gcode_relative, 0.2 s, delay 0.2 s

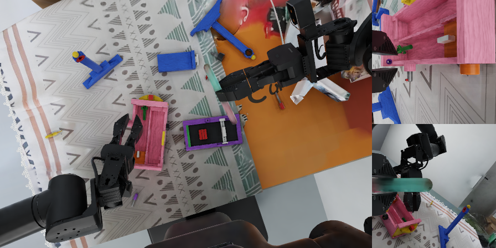R 313 -161 245, -7 95 -29, 58 -20 -79, 23. L 326 92 70, 64 -30 -71, 42 91 0, 22. Camera 271 -55 808, -1 -1 -100, -31 -95 1

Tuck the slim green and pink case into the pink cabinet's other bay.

T1 G91 G1 X7.0 Y12.6 Z6.3 A2.4 B1.0 C-0.8 S0.0
T2 G91 G1 X0.0 Y0.0 Z0.0 A0.0 B0.0 C0.0 S23.3
